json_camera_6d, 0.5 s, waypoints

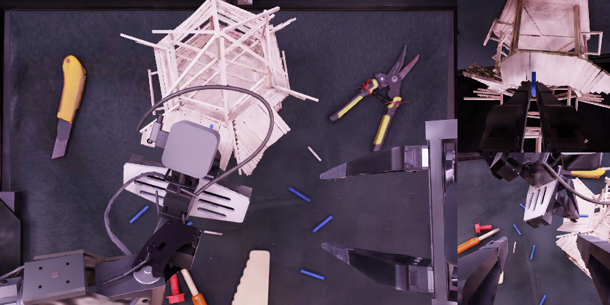R 97 54 346, -84 5 53, 0 -100 9, 56. L -31 -12 525, 22 -65 73, -96 -28 4, 3. Camera 698, -1 -2 -100
{"right": {"position": [0.097, 0.054, 0.346], "rotation": [-0.535, -0.072, -0.841, -0.002, -0.996, 0.087], "gripper": 0.056}, "left": {"position": [-0.031, -0.012, 0.525], "rotation": [-0.176, 0.707, 0.685, -0.960, -0.277, 0.040], "gripper": 0.003}}

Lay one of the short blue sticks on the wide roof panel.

{"right": {"position": [0.097, 0.054, 0.346], "rotation": [-0.536, -0.073, -0.841, -0.002, -0.996, 0.087], "gripper": 0.057}, "left": {"position": [-0.035, -0.012, 0.534], "rotation": [-0.192, 0.707, 0.680, -0.961, -0.276, 0.016], "gripper": 0.018}}
